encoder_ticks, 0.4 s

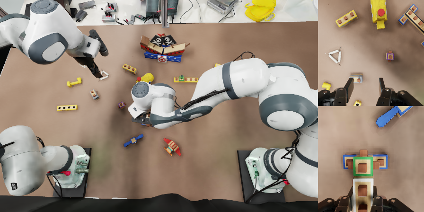R joints 40 44 32 -96 -30 131 -87, 256 92 59, 0 -1 -100, 15 99 -1, 32. L joints -62 -21 33 -137 14 119 19, 401 333 293, 0 0 -100, -83 -55 0, 49. Camera 10 0 946, 31 4 -95, 1 -100 -4
2508,2551,2412,954,1705,3541,1055,32,1341,1809,2426,487,2203,3402,2264,49

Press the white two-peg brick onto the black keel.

2508,2556,2409,951,1700,3546,1057,0,1341,1809,2426,487,2203,3402,2264,49
